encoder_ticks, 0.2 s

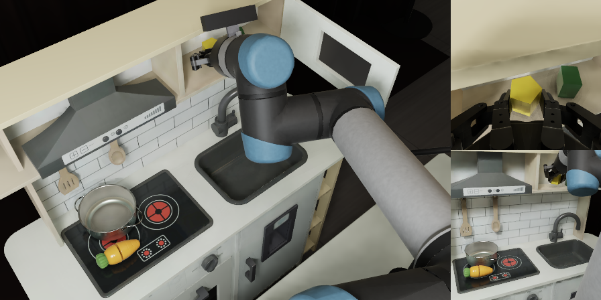R joints -207 -109 125 -160 -82 -6, 517 -76 297, 78 -25 -58, -30 -95 0, 35. Camera -91 380 914, 50 -40 -77, -62 -78 0
-308,804,3469,227,1113,1984,35

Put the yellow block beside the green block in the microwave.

-301,835,3468,195,1108,1988,5
